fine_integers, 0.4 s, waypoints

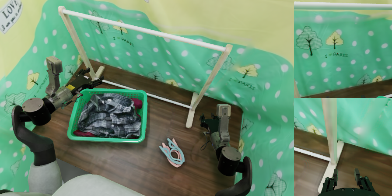R 494 -199 125, 83 21 -52, 27 -96 4, 37. L 467 320 273, 92 -27 -28, -27 -96 1, 71. Camera 126 -18 844, 46 14 -88, 30 -96 0
49419,-19851,12522,-26294,-3903,-14896,3693,46667,32004,27259,23571,-3167,17715,7060

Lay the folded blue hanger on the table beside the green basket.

37934,-15154,9057,-28055,-7321,-9047,3660,46667,32004,27259,23571,-3167,17715,7060
